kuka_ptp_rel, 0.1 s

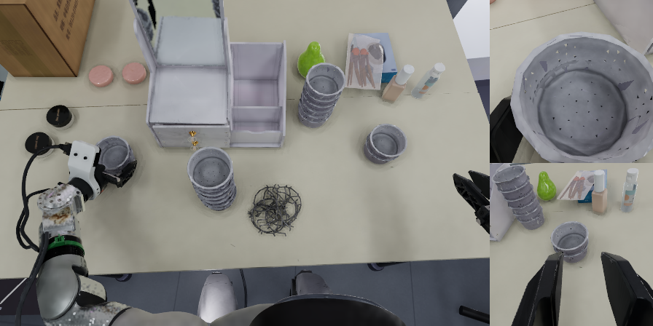R joints 10 -52 -49 -19 59 59 34, 267 -295 172, 87 32 -38, 27 -94 -19, 29. L joints -22 67 -23 46 -55 0 -44, 333 349 28, 81 -28 -51, -32 -95 2, 79. Camera 70 62 694, 37 2 -93, 5 -100 0

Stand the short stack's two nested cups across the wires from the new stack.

R: GRIP(30.2)
L: PTP_REL {A1 -0.37, A2 0.22, A3 -0.20, A4 0.06, A5 0.10, A6 0.69, A7 -0.13}
L: GRIP(75.5)
